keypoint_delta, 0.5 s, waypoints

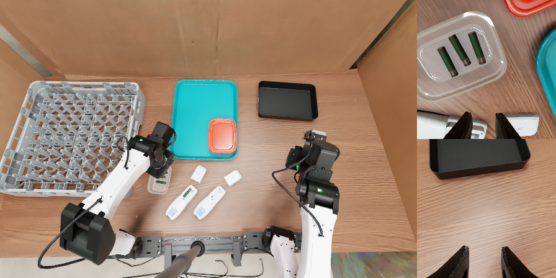R 300 711 243, 20 70 69, 97 -2 -26, 21. L -177 828 216, 1 100 4, 51 -3 86, 19. Camera 945, -1 93 37, 100 1 0

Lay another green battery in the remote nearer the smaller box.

R500500500495500501504500499 L486523512487501499509498481
